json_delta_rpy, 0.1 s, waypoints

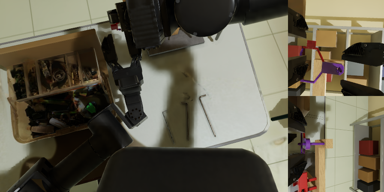R 501 -22 283, 61 1 -79, 2 -100 0, 46. L 491 25 190, 100 2 5, 1 -100 5, 37. Camera 156 24 780, 23 -5 -97, -23 -97 0

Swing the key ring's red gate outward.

{"right": {"position": {"x": 3.4, "y": -1.9, "z": -7.1}, "rotation": {"roll": 2.9, "pitch": 0.3, "yaw": 0.5}}, "left": {"position": {"x": 3.3, "y": 5.1, "z": 5.1}, "rotation": {"roll": 4.2, "pitch": -0.2, "yaw": 0.1}, "grip": 0.44}}
